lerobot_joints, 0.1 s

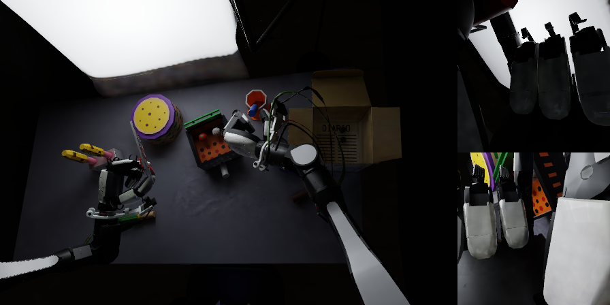R joints -27 -64 85 -87 42 -66, 580 -162 140, 57 -5 -82, 4 -100 9, 43, tips 39 105 69, 43 37 75, 22 73 5, 37 71 -9, 48 71 -25. L joints 56 -60 44 -43 -85 17, 421 95 215, 25 -78 57, 94 35 7, 17, tips 44 -92 69, 44 -48 71, 22 -72 11, 34 -72 -3, 47 -70 -18. Camera 312 -245 867, 22 19 -96, 0 -98 -20
{"right_j1.pos": -27.4, "right_j2.pos": -64.1, "right_j3.pos": 84.5, "right_j4.pos": -86.6, "right_j5.pos": 42.3, "right_j6.pos": -65.5, "right_grip.pos": 46, "right_thumb_x.pos": 39.5, "right_thumb_y.pos": 104.8, "right_thumb_z.pos": 68.9, "right_index_x.pos": 42.8, "right_index_y.pos": 37.4, "right_index_z.pos": 74.5, "right_middle_x.pos": 22.1, "right_middle_y.pos": 73.5, "right_middle_z.pos": 4.7, "right_ring_x.pos": 36.7, "right_ring_y.pos": 71.3, "right_ring_z.pos": -9.0, "right_little_x.pos": 48.2, "right_little_y.pos": 70.6, "right_little_z.pos": -25.4, "left_j1.pos": 56.5, "left_j2.pos": -59.6, "left_j3.pos": 43.6, "left_j4.pos": -42.5, "left_j5.pos": -85.0, "left_j6.pos": 16.6, "left_grip.pos": 18, "left_thumb_x.pos": 44.4, "left_thumb_y.pos": -91.7, "left_thumb_z.pos": 68.6, "left_index_x.pos": 44.2, "left_index_y.pos": -47.7, "left_index_z.pos": 71.2, "left_middle_x.pos": 22.0, "left_middle_y.pos": -72.3, "left_middle_z.pos": 10.9, "left_ring_x.pos": 34.4, "left_ring_y.pos": -71.7, "left_ring_z.pos": -3.3, "left_little_x.pos": 47.1, "left_little_y.pos": -70.2, "left_little_z.pos": -18.1}

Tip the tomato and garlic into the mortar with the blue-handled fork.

{"right_j1.pos": -27.7, "right_j2.pos": -66.1, "right_j3.pos": 87.6, "right_j4.pos": -86.9, "right_j5.pos": 43.6, "right_j6.pos": -65.2, "right_grip.pos": 42, "right_thumb_x.pos": 39.4, "right_thumb_y.pos": 104.9, "right_thumb_z.pos": 68.9, "right_index_x.pos": 42.8, "right_index_y.pos": 37.3, "right_index_z.pos": 74.6, "right_middle_x.pos": 22.1, "right_middle_y.pos": 73.4, "right_middle_z.pos": 4.7, "right_ring_x.pos": 36.7, "right_ring_y.pos": 71.3, "right_ring_z.pos": -9.1, "right_little_x.pos": 48.2, "right_little_y.pos": 70.6, "right_little_z.pos": -25.4, "left_j1.pos": 56.5, "left_j2.pos": -59.6, "left_j3.pos": 43.6, "left_j4.pos": -42.5, "left_j5.pos": -85.0, "left_j6.pos": 16.6, "left_grip.pos": 0, "left_thumb_x.pos": 44.4, "left_thumb_y.pos": -91.8, "left_thumb_z.pos": 68.5, "left_index_x.pos": 44.2, "left_index_y.pos": -47.8, "left_index_z.pos": 71.2, "left_middle_x.pos": 21.9, "left_middle_y.pos": -72.3, "left_middle_z.pos": 10.9, "left_ring_x.pos": 34.4, "left_ring_y.pos": -71.7, "left_ring_z.pos": -3.3, "left_little_x.pos": 47.0, "left_little_y.pos": -70.2, "left_little_z.pos": -18.1}
